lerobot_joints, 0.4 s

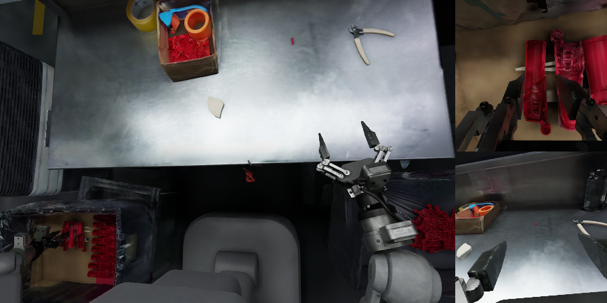R joints -98 65 74 135 40 -34 -25, 417 -329 174, 93 26 -25, 27 -96 -2, 88. L joints 102 -41 -56 -54 -13 12 39, 61 758 -294, 22 13 -97, -8 -98 -15, 38. Camera 301 -206 781, 11 20 -97, 2 -98 -20
{"right_j1.pos": -97.8, "right_j2.pos": 65.3, "right_j3.pos": 73.6, "right_j4.pos": 135.1, "right_j5.pos": 39.8, "right_j6.pos": -33.8, "right_j7.pos": -25.0, "right_grip.pos": 100, "left_j1.pos": 101.9, "left_j2.pos": -40.8, "left_j3.pos": -55.7, "left_j4.pos": -54.5, "left_j5.pos": -13.1, "left_j6.pos": 11.9, "left_j7.pos": 39.0, "left_grip.pos": 43}

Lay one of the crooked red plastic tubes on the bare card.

{"right_j1.pos": -97.8, "right_j2.pos": 65.3, "right_j3.pos": 73.6, "right_j4.pos": 135.1, "right_j5.pos": 39.8, "right_j6.pos": -33.8, "right_j7.pos": -25.0, "right_grip.pos": 100, "left_j1.pos": 96.9, "left_j2.pos": -40.6, "left_j3.pos": -52.2, "left_j4.pos": -49.4, "left_j5.pos": -12.0, "left_j6.pos": 9.9, "left_j7.pos": 38.9, "left_grip.pos": 18}
